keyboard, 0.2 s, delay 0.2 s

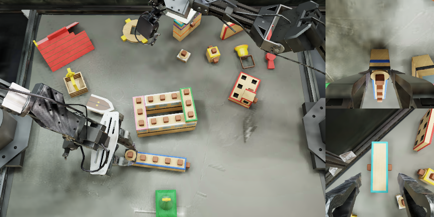R 60 726 603, 35 87 36, 72 0 -69, 54. L -83 793 200, 41 91 -4, 12 -1 99, 30. Camera 839, 0 92 38, 100 0 0

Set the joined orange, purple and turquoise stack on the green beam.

R> d2 f5 w2 L> x30
